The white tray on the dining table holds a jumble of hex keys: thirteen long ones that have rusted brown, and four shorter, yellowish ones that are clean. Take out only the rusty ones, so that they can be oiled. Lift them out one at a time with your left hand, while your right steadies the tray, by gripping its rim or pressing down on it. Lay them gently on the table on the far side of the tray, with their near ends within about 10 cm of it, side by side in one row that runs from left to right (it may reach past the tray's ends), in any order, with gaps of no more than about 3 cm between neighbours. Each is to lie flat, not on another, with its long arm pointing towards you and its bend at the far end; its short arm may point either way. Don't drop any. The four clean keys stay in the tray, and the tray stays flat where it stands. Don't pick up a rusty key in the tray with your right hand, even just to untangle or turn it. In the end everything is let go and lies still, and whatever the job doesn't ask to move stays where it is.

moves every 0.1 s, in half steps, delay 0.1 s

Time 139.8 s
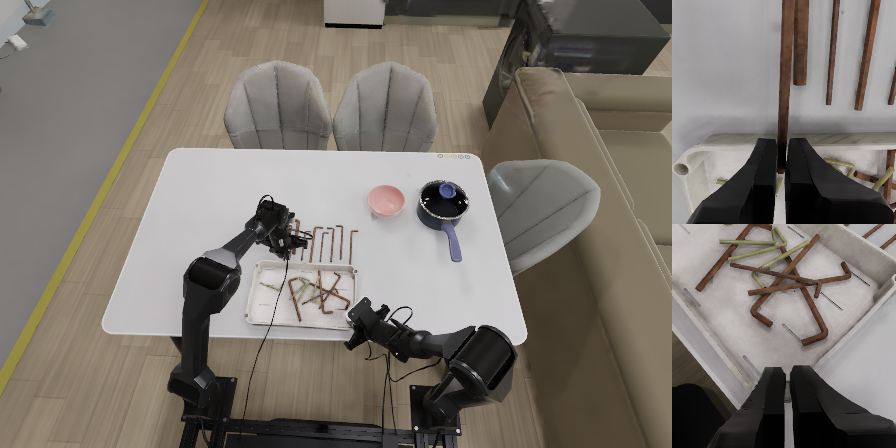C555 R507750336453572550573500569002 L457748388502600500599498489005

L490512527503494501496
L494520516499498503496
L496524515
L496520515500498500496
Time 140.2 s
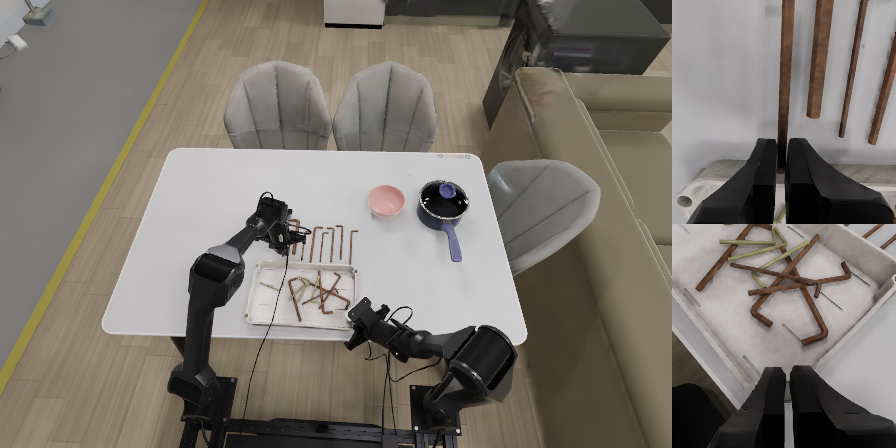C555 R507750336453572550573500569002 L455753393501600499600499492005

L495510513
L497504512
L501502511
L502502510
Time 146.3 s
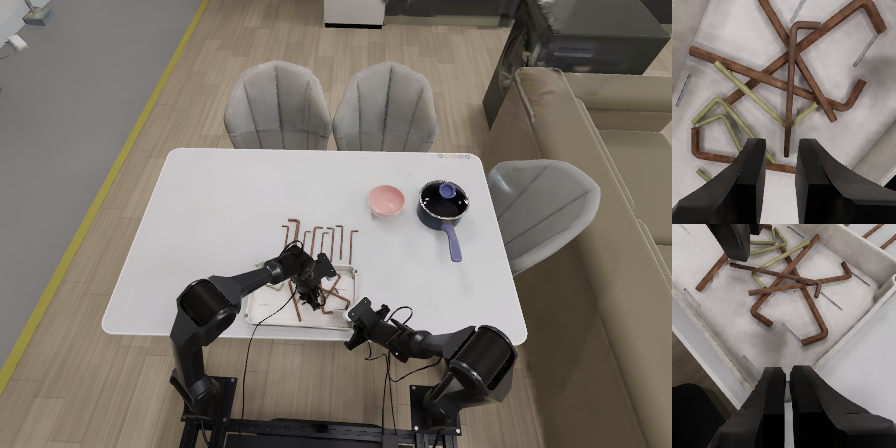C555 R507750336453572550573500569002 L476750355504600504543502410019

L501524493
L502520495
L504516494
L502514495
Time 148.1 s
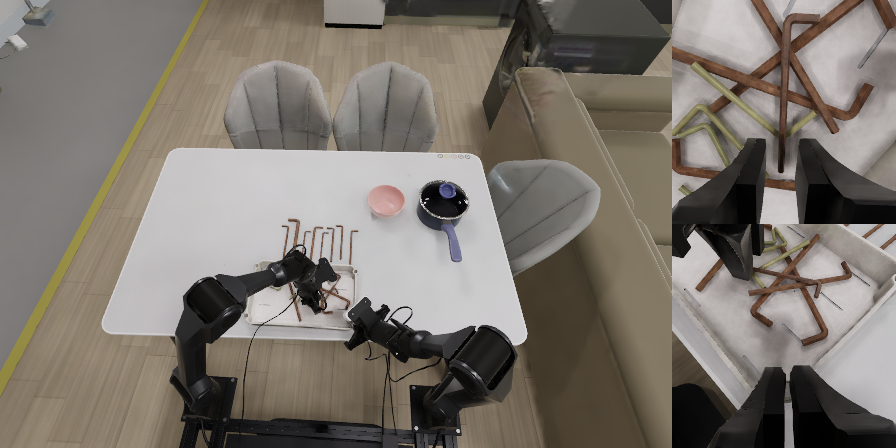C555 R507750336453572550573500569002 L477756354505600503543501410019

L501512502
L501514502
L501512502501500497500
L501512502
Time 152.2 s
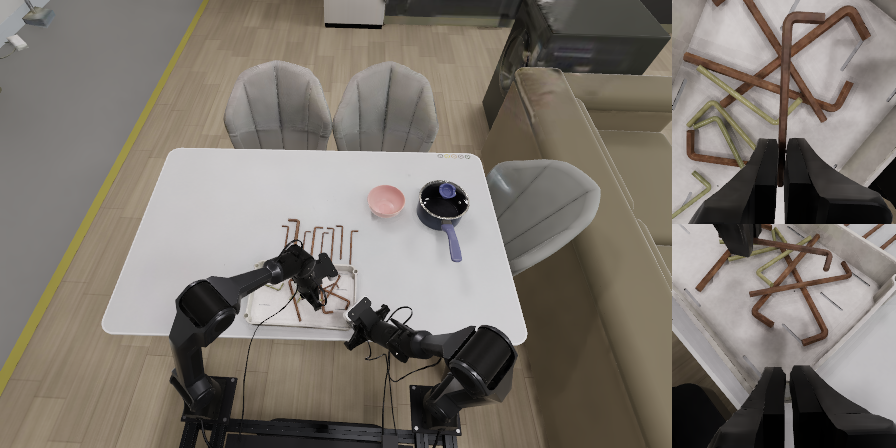C555 R507750336453572550573500569002 L478748354506600503543500410004

L470488540498488501497
L468496544496478502497
L464506546495470503497
L460510552493460503497
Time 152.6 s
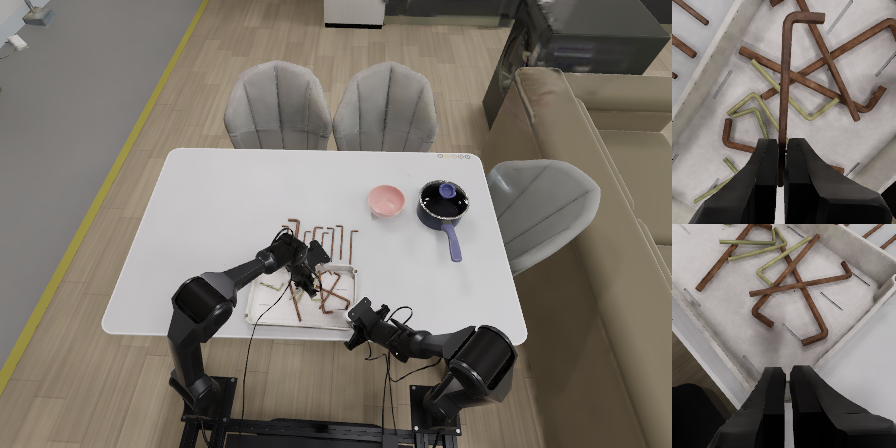C555 R507750336453572550573500569002 L473745362506600504552500415004

L456512556493456503497
L457512553493454503497
L457510553492454502497
L457508553493454503497
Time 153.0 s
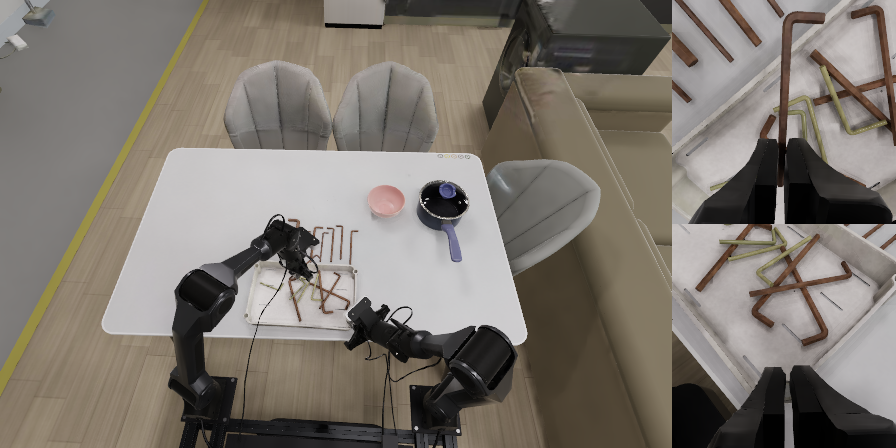C555 R507750336453572550573500569002 L466746372505600503572498431004

L457508553495454503497
L457508553495454503497
L457508553495454503497
L457506553495454503497
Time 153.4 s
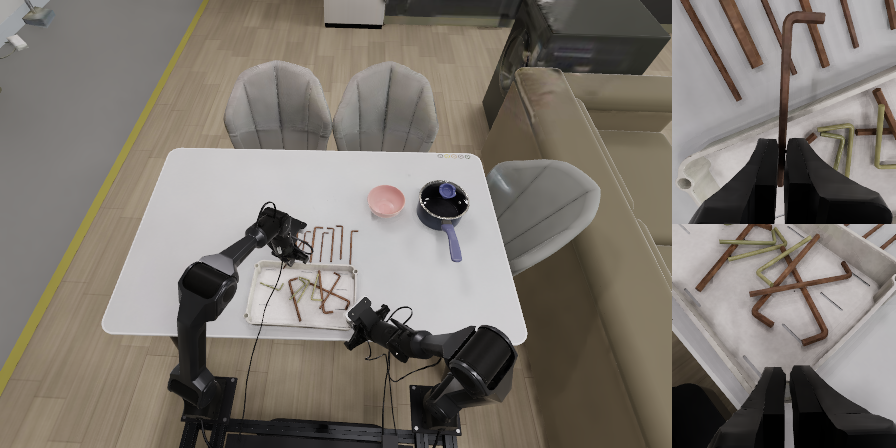C555 R507750336453572550573500569002 L460746382504600502588498453004

L457506553496454502497
L455510554498456501497
L455514554501458502497
L467512538501470502497
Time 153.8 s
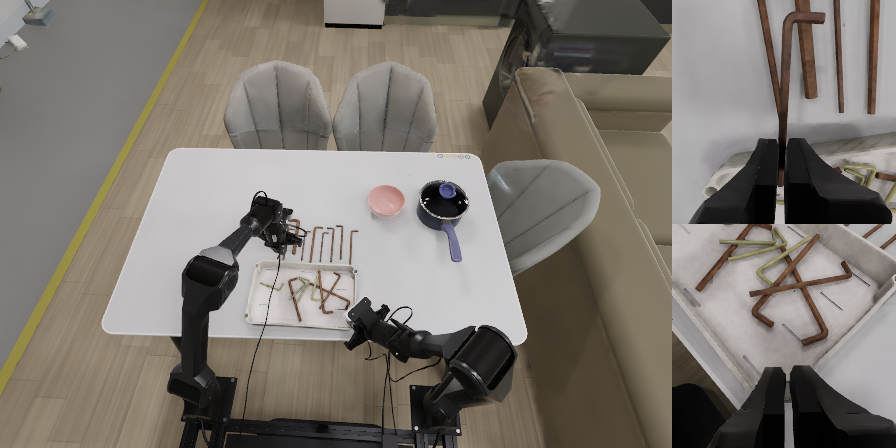C555 R507750336453572550573500569002 L453748392503600502597498477004

L474520525499480503497
L482526517496488502497
L485530516496490502497
L486526513496492502497
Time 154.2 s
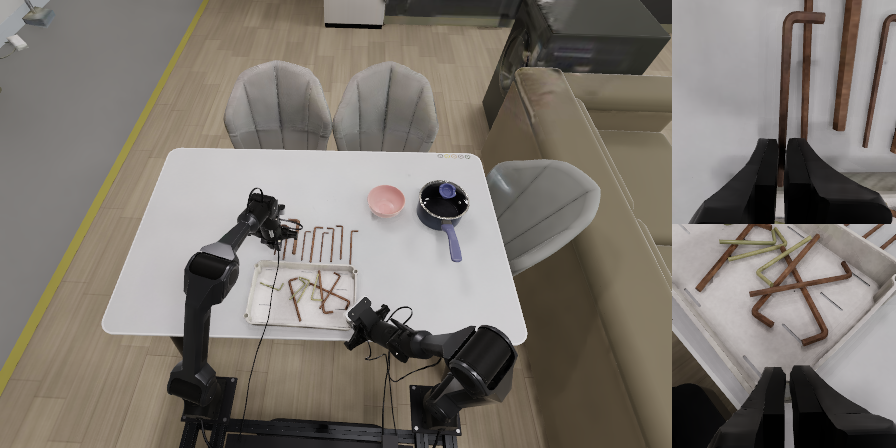C555 R507750336453572550573500569002 L449752397502600501599499489004

L491516509
L496512506
L499510503
L499512503
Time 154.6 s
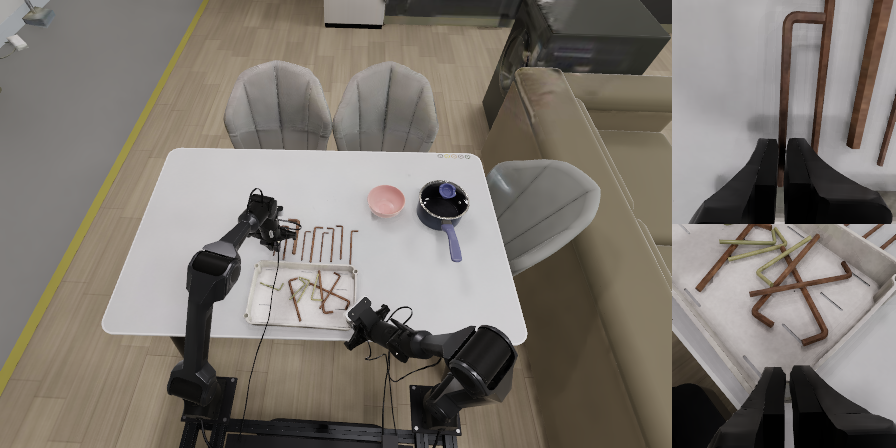C555 R507750336453572550573500569002 L447756398501600499600499492004

L498514501498500501497
L498516501
L498514501
L499506503
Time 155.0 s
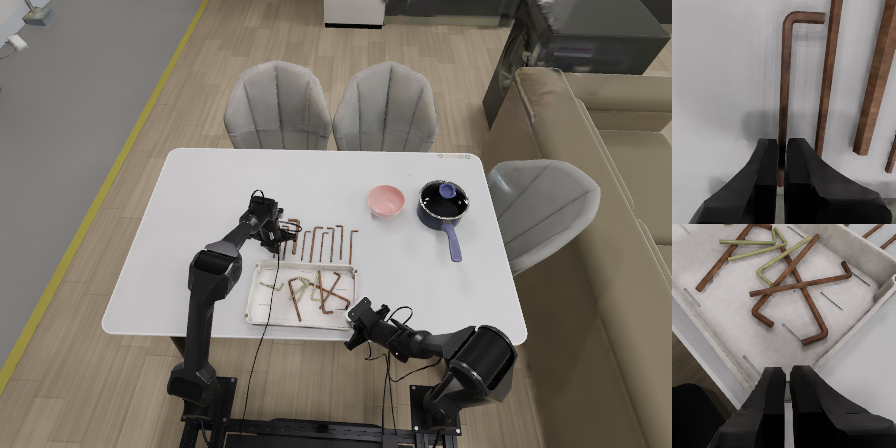C555 R507750336453572550573500569002 L447758398500600498600499492004

hold
hold
hold
hold
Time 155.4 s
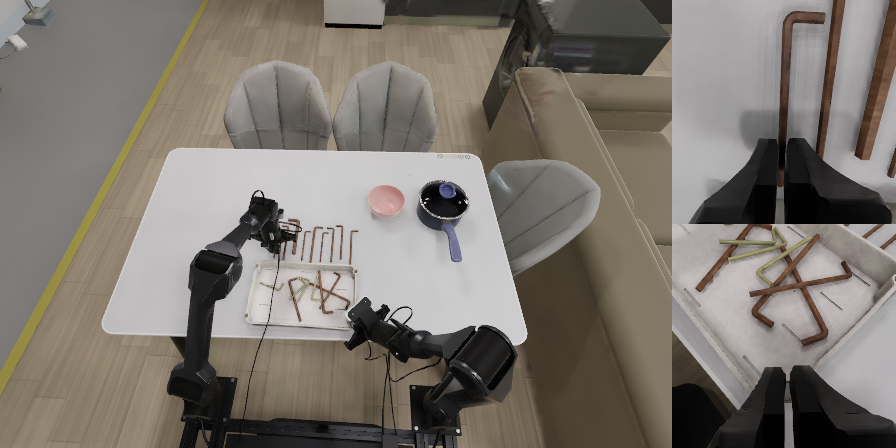C555 R507750336453572550573500569002 L447759398501600498600499492004

hold
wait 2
L497506499
L497514499
L498514501
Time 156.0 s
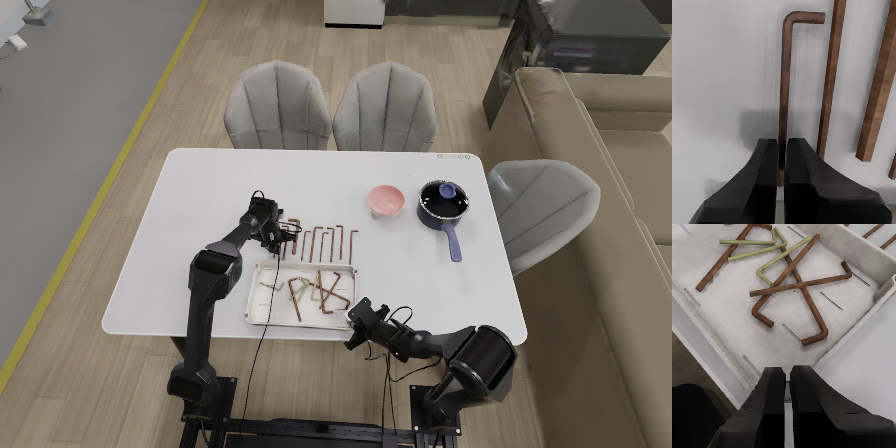C555 R507750336453572550573500569002 L447760398501600498600499493004

L498514501501500502497
L498512501
L497510499
L499508498500500500514
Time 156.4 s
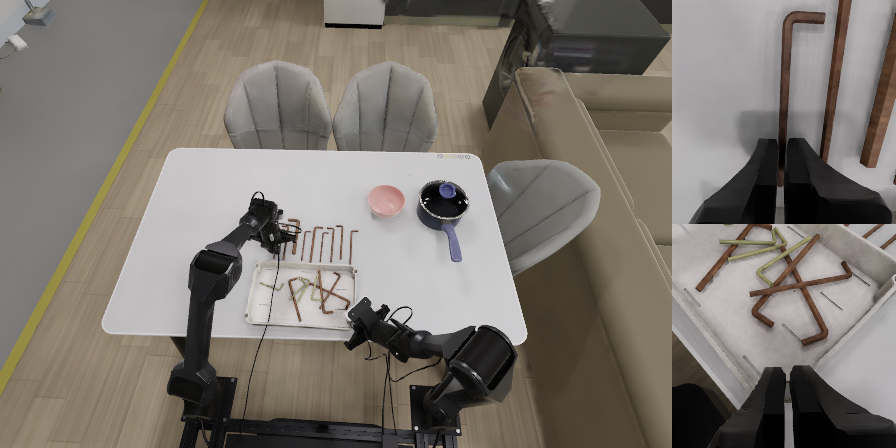C555 R507750336453572550573500569002 L447761399500600499600499493004

L499508498500500500510
L499506498500500500506
L499504498
L499504498
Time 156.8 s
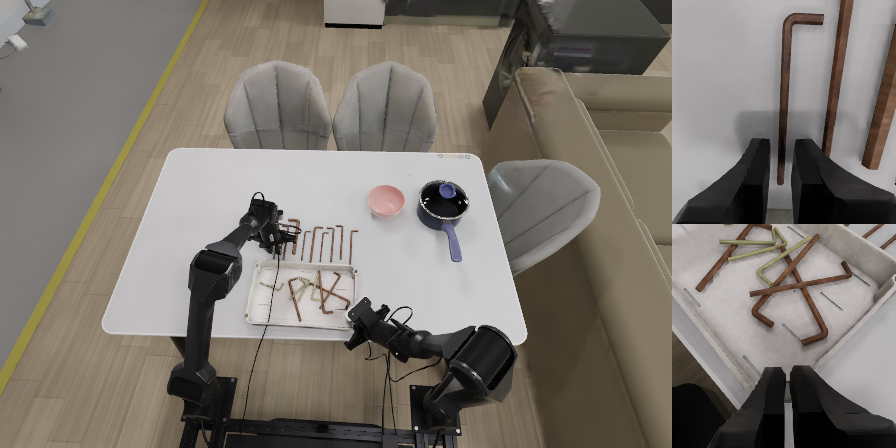C555 R507750336453572550573500569002 L446761399500600500600500493014

L499504498
L499504498
L499504498
L505472496
L509438491502502499500
L530430475502508499500
L549426464504512500500
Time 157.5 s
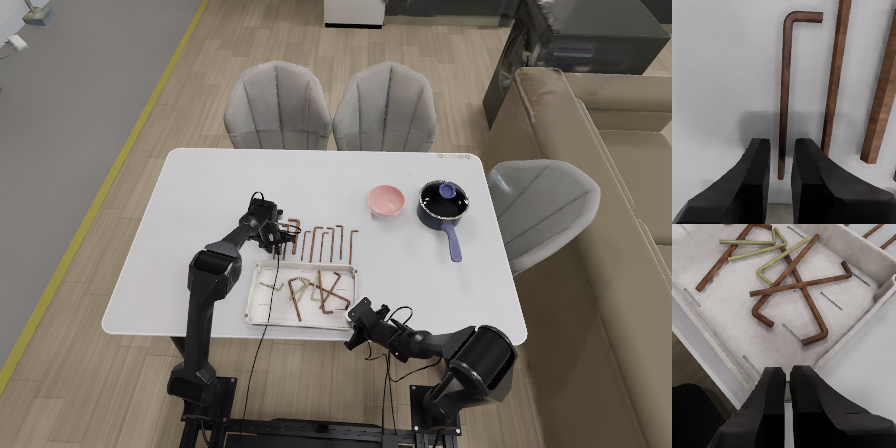C555 R507750336453572550573500569002 L447758398501600500600499492014

L562438458504514500500
L570460447500518500500
L571474445498520501500
L569482445496520502500
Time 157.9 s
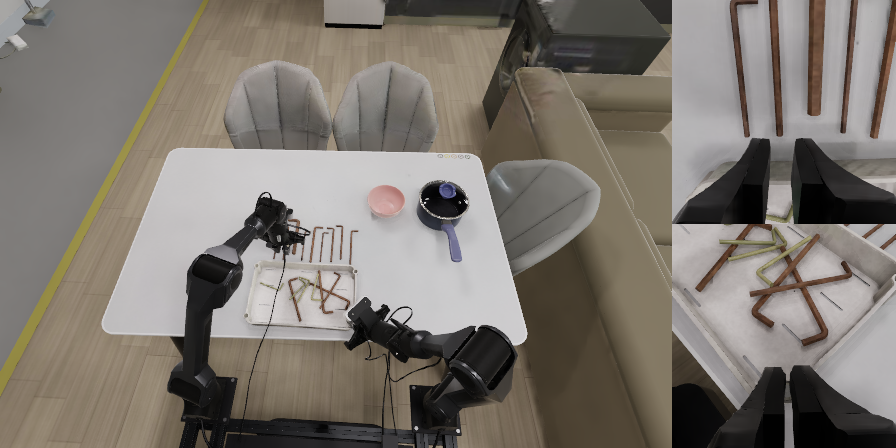C555 R507750336453572550573500569002 L456750392501600502599499484014

L571486445496520502500
L572488442498520501500
L570488443498520501500
L571488445498520501500
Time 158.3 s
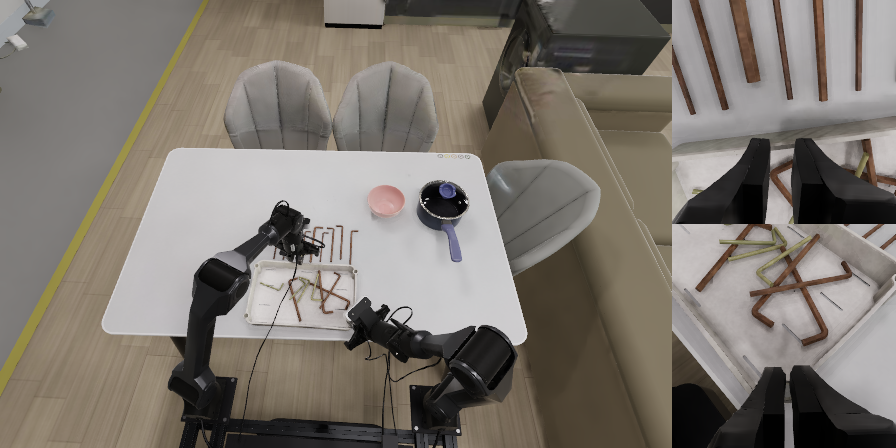C555 R507750336453572550573500569002 L467750383500600500596500473014

L571488445498520501500
L569488445500520500500
L570488443500520500500
L569490444500520500500
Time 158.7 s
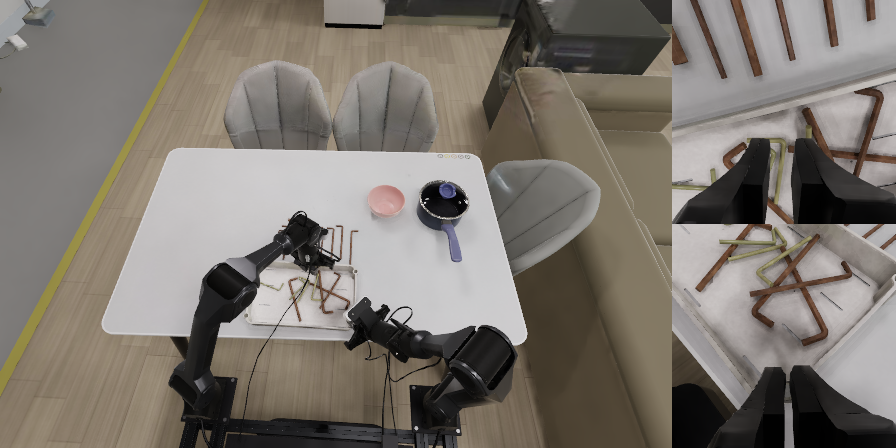C555 R507750336453572550573500569002 L479750375500600499593500462014

L564490448500518500500
L542490467500510500500
L536494474500506500500
L535498475
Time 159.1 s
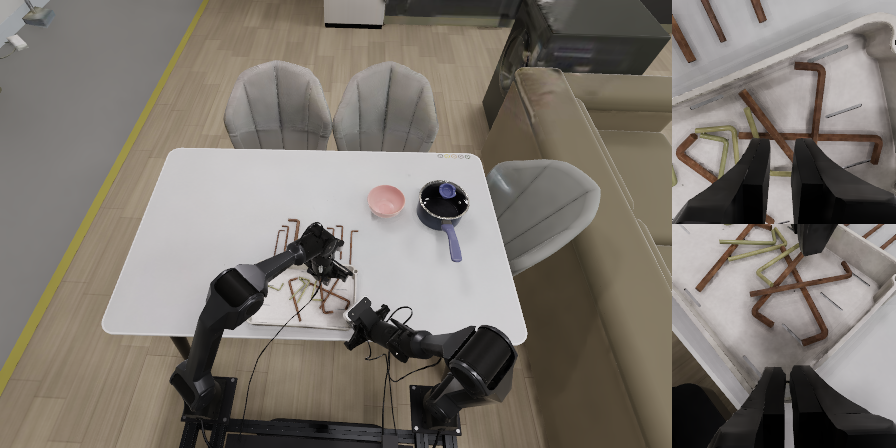C555 R507750336453572550573500569002 L487750367500600499589499454014

L534500478501504502500
L534502478
L525502484
L515506491
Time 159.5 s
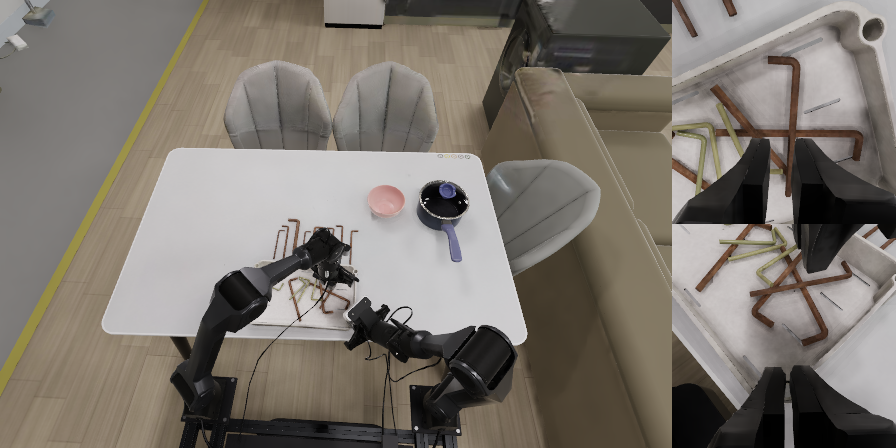C555 R507750336453572550573500569002 L492750364500600500588500453014

L509510496
L508512498
L507516497
L507520497499502503500
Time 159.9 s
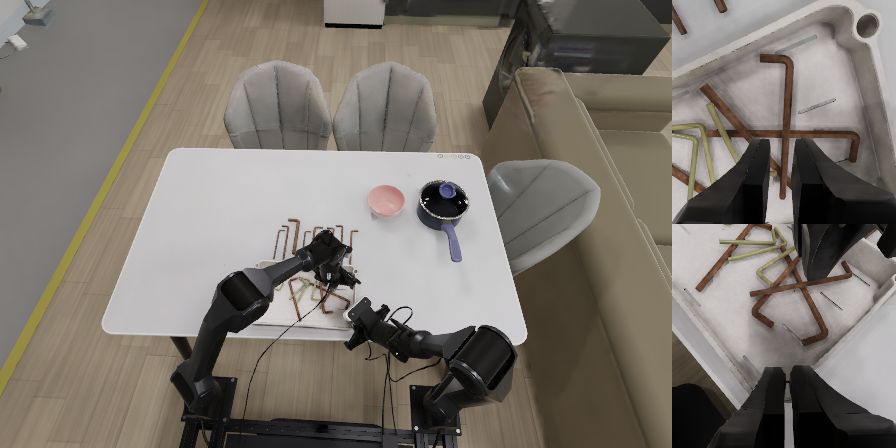C555 R507750336453572550573500569002 L492751363500600500588500453014

L505518496
L505510496
L505504496
L505502496
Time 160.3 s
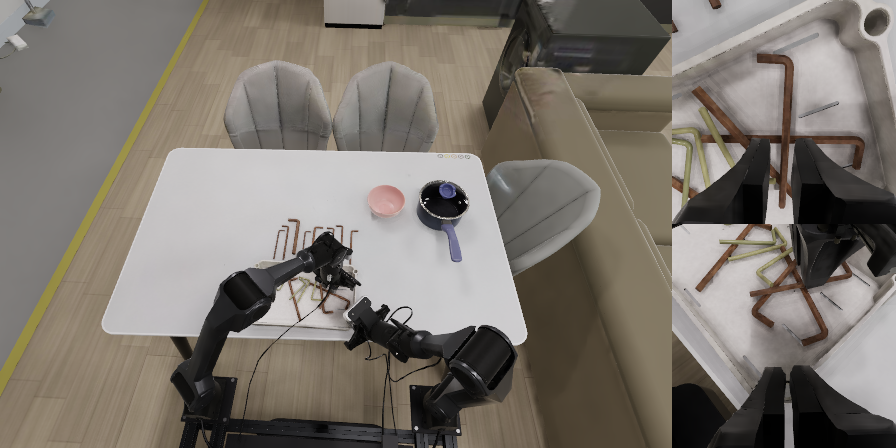C555 R507750336453572550573500569002 L493754363499600499588500453014

L505502496
L505502496
L504500498
hold
hold
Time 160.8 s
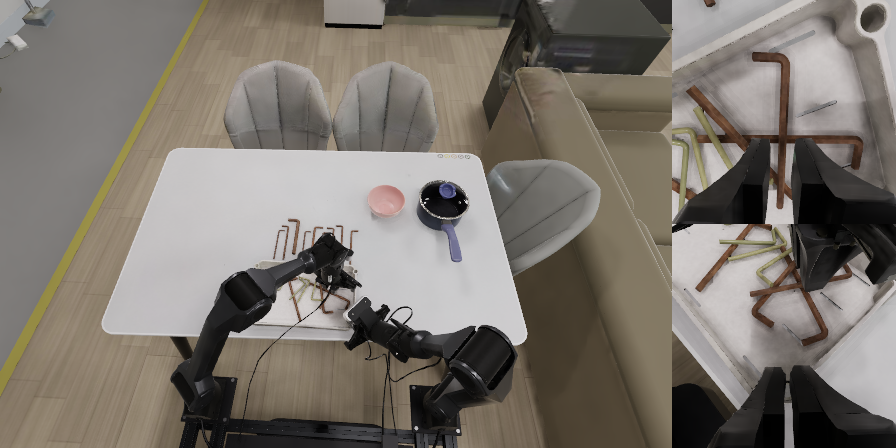C555 R507750336453572550573500569002 L493754362498600499588501452014

L503496501
L503496501
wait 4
L500508500
L500514500
L497520499
L496524497
L496526497
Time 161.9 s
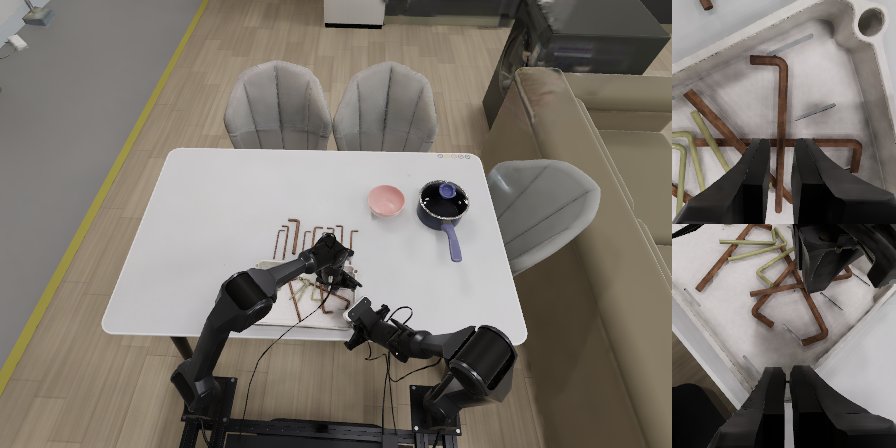C555 R507750336453572550573500569002 L493755363499600500588501452014

L496524495
L496522495
L496520495
L496516497
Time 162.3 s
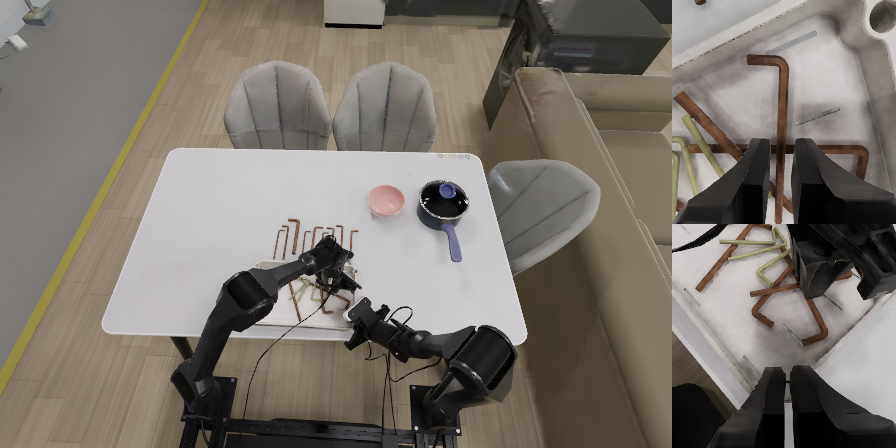C555 R507750336453572550573500569002 L493758362499600500588501452014

L496512497
L496510495
L496508495
L496508495
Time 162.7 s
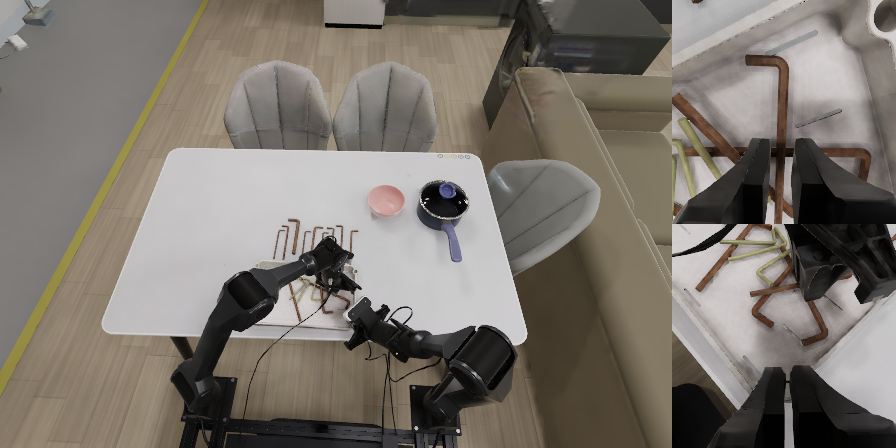C555 R507750336453572550573500569002 L493759362499600500588501452014

L496506497
L496504497
L496504497
L497504499
L497504499
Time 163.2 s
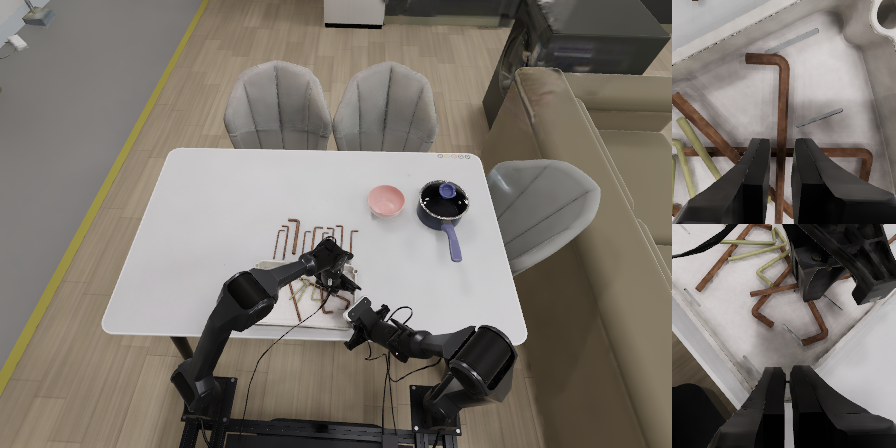C555 R507750336453572550573500569002 L493759362499600500588501452014

L497504499
L497504499
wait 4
L499502498498500501487
L499502498498500501487
hold
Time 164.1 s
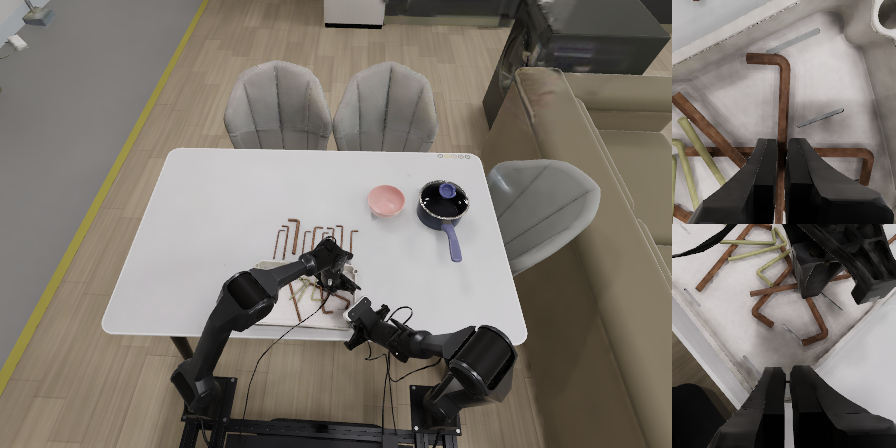C555 R507750336453572550573500569002 L493759362499600500588501452005

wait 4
L500490500
L501480502
L500460500
L500442500
L504426503503500496496
L508414507508500489496
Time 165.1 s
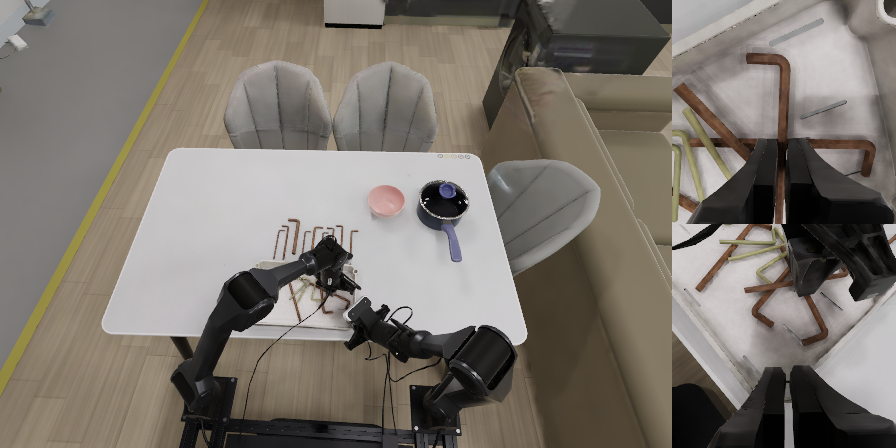C555 R507750336453572550573500569002 L492757361496600497588502452005

L509424509510500489496
L508442507508500489496
L507458506506500493496
L507466506504500494496
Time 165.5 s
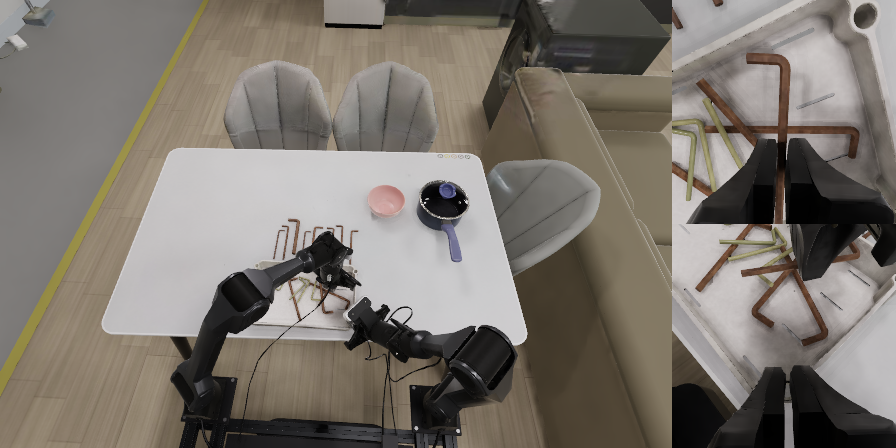C555 R507750336453572550573500569002 L492751362498600499588501452005

L507466506504500494496
L507466506506500493496
L507470506504500494496
L506480504
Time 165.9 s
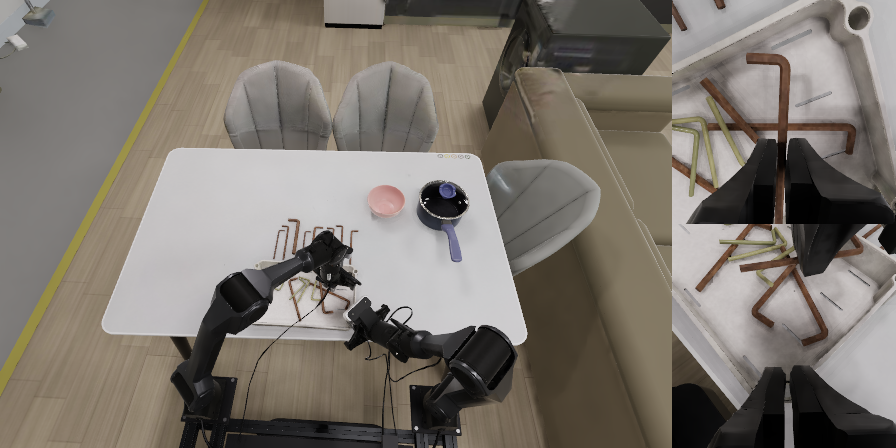C555 R507750336453572550573500569002 L493749362499600500588501452005

L504492503
hold
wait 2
L477496522502496499496
L455492541
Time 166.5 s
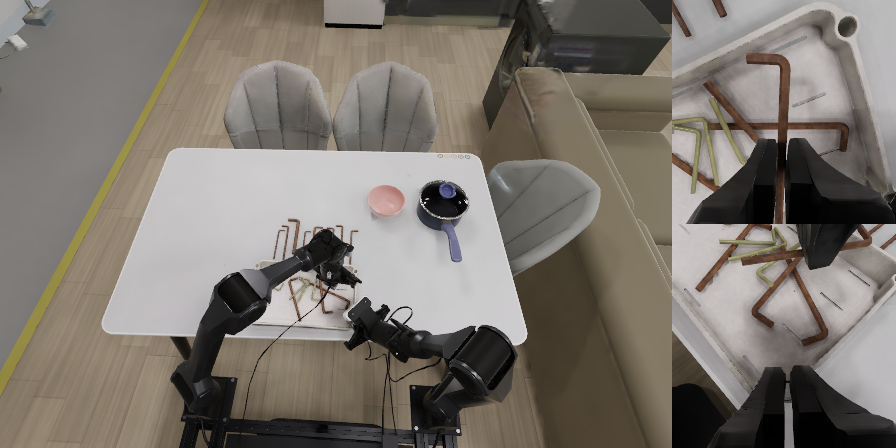C555 R507750336453572550573500569002 L493747362501600501588500452005

L451492543503494501496
L444498546503492501496
L439504548501488502496
L433506551501486502496
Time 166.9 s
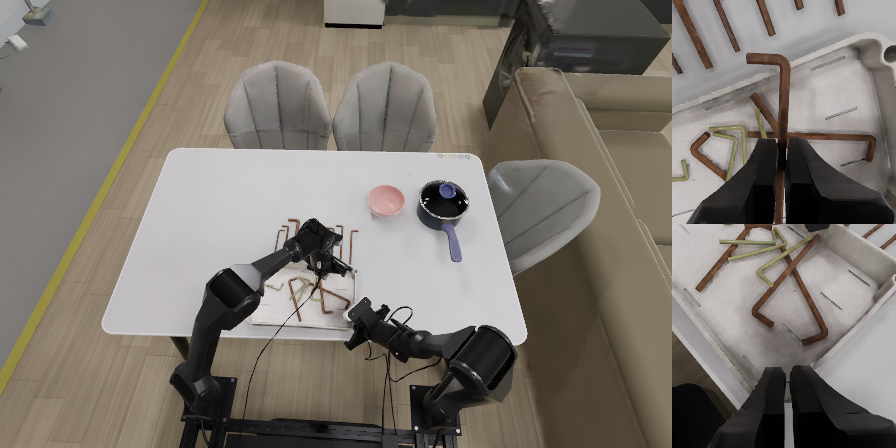C555 R507750336453572550573500569002 L486745370502600502590499456005

L447506538501490502496
L448506540503488501496
L445508543504488503496
L438508551504486503496
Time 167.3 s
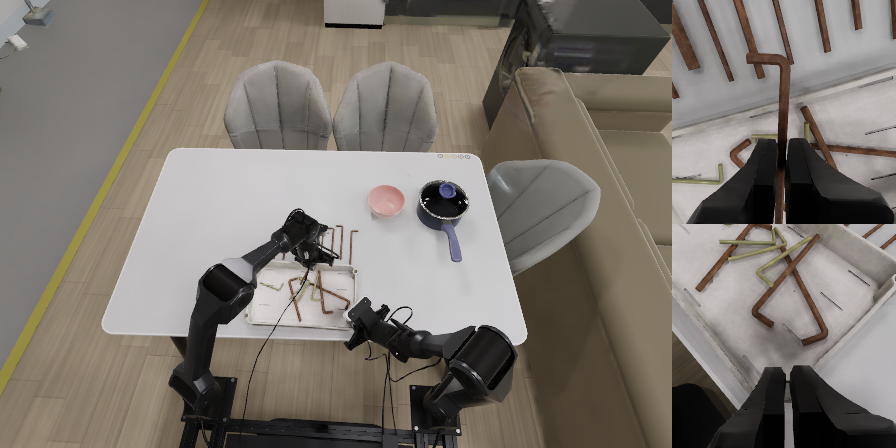C555 R507750336453572550573500569002 L476745377501600502593499463005

L450506543503488501496
L450506548504488500496
L445510552505486502496
L439512559505484502496
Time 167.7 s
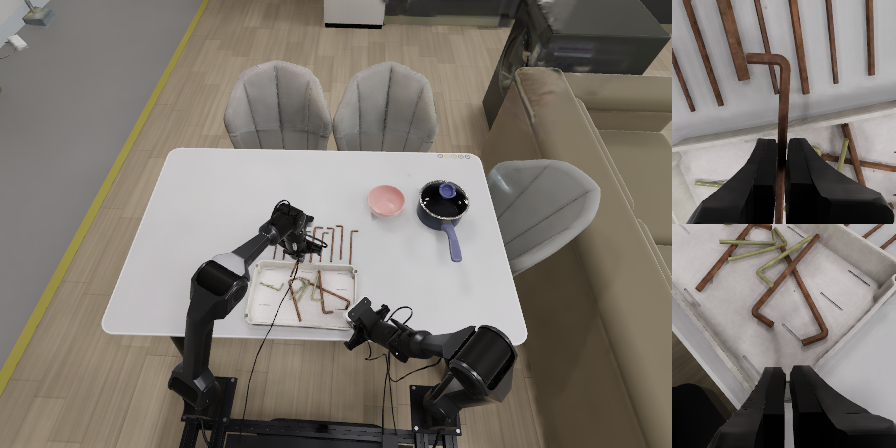C555 R507750336453572550573500569002 L468744384502600503596499471005

L451512547503488501496
L450512548505488502496
L445510552505488502496
L438510560505486502496
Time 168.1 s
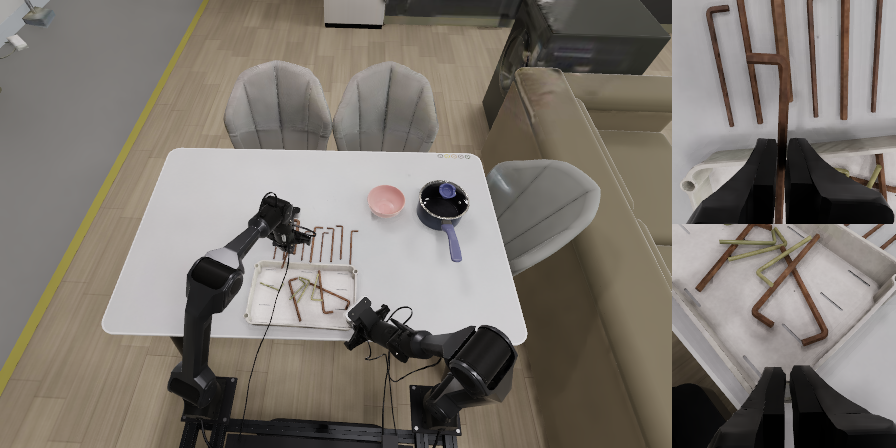C555 R507750336453572550573500569002 L459745392502600505598499479005

L450510548503490501496
L446514545503490501496
L443516549503488501496
L442518551504488500496
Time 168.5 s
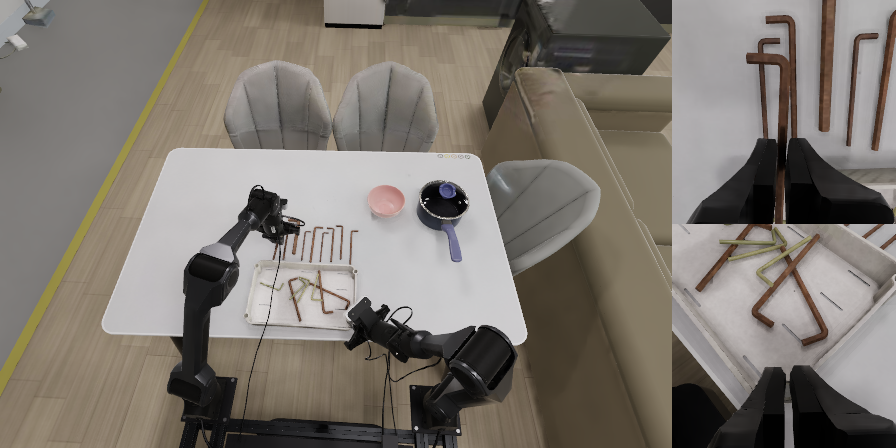C555 R507750336453572550573500569002 L450745400502600508599499486005

L455514541504490500496
L467526529503494501496
L479534525
L482538524501498502496
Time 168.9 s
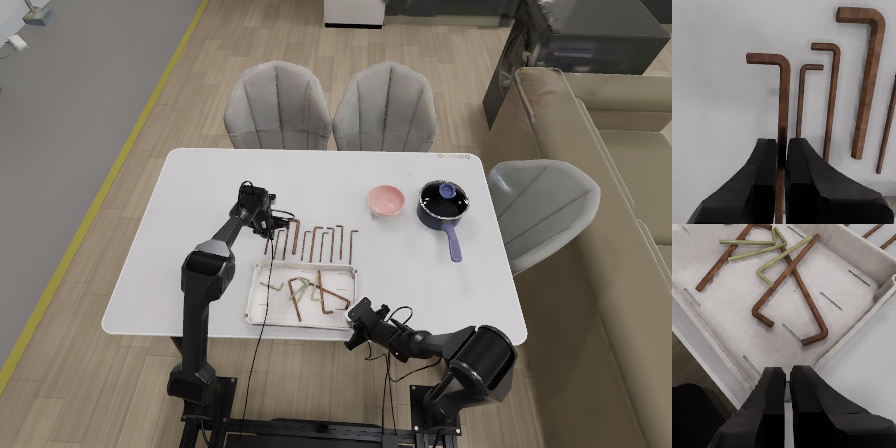C555 R507750336453572550573500569002 L442748406501600508600499492005

L485534525
L488524521
L492520517
L498518514
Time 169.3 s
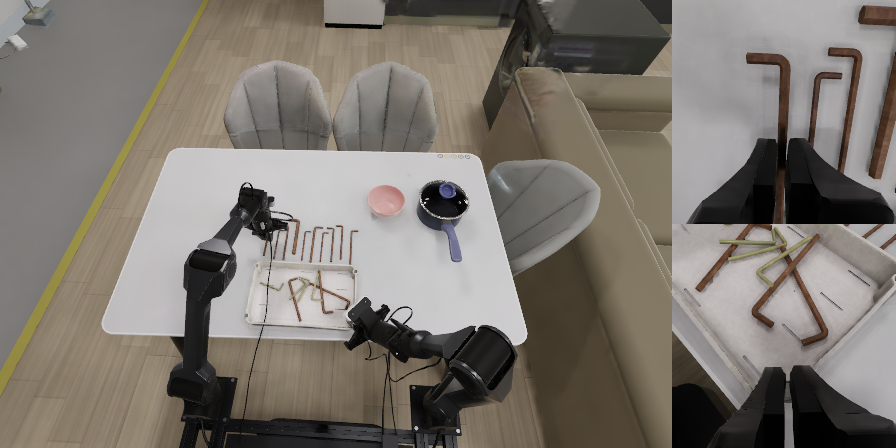C555 R507750336453572550573500569002 L440753407501600506600500493005

L499520512
L500522509
L498524505
L497526504
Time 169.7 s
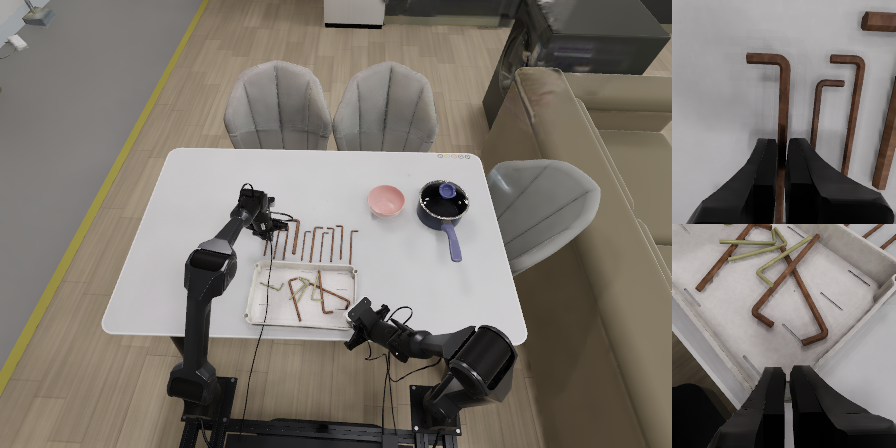C555 R507750336453572550573500569002 L440755408501600508600499493005

L497520504
L498514505
L498510505
L498508505
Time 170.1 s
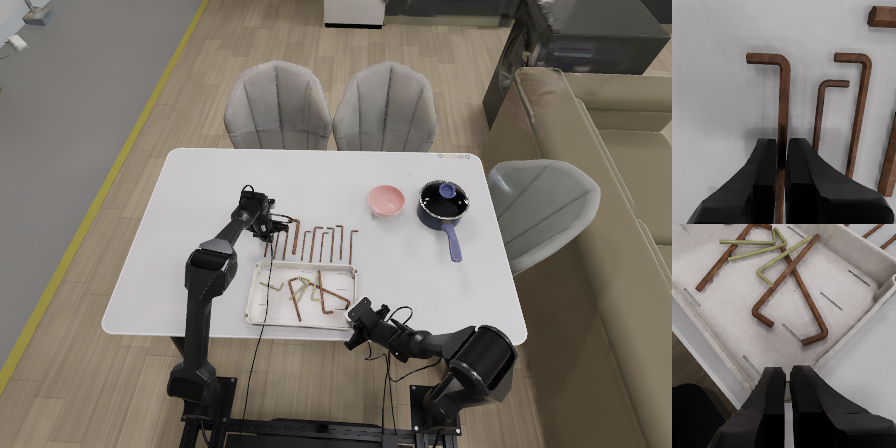C555 R507750336453572550573500569002 L440757408501600508600499493005

L498508505
L498506505
L499506503
L498504501
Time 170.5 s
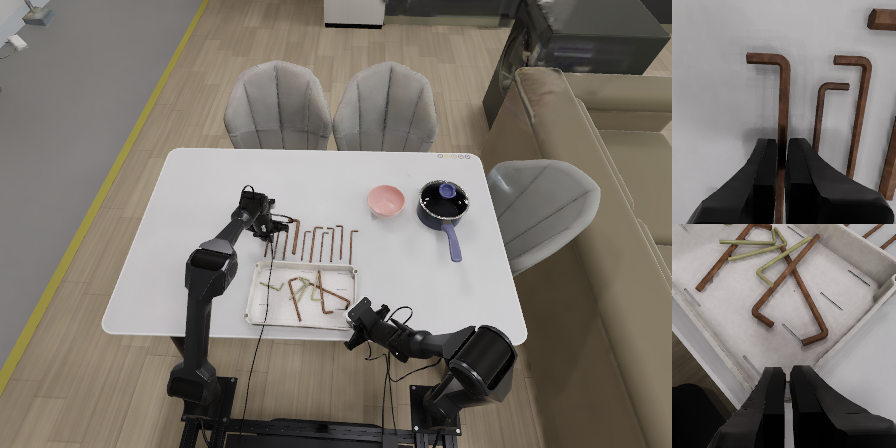C555 R507750336453572550573500569002 L440758409501600508600499493005

hold
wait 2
L498508501
L498514501
L497516499
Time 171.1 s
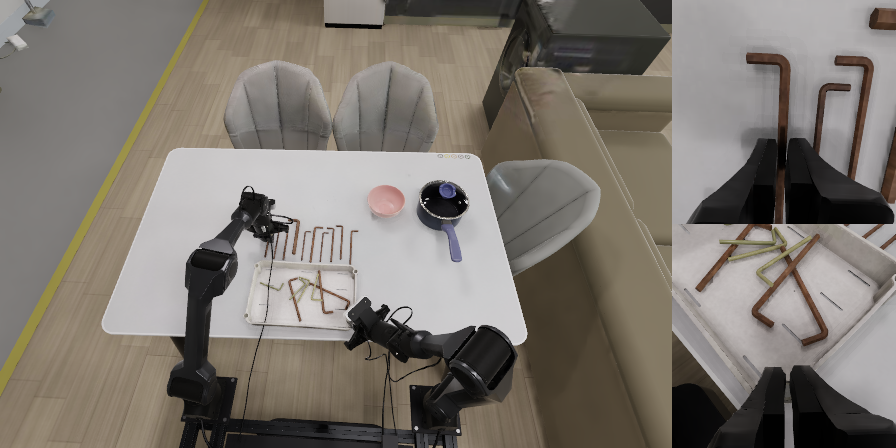C555 R507750336453572550573500569002 L440759409501600509600499493005

L497516499
L497512499
L498508501
L498506501
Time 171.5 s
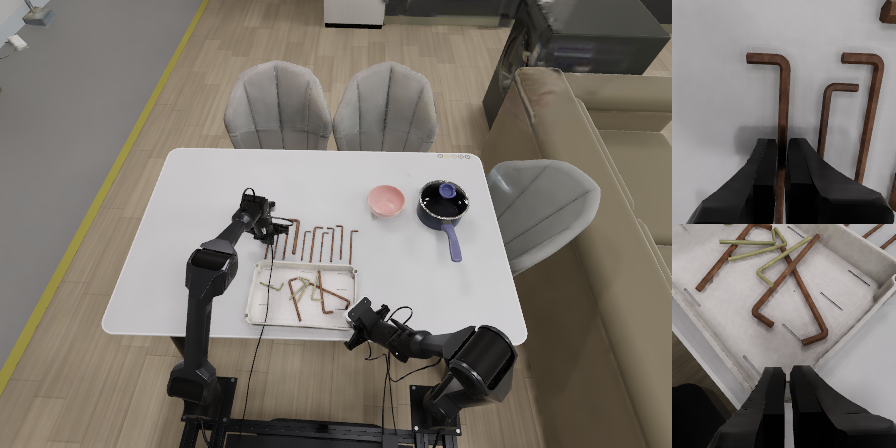C555 R507750336453572550573500569002 L440761408501600509600499493005

L498506501
L498504501501502502514
L498504501501502502509
L498506501500500500506
L499506498
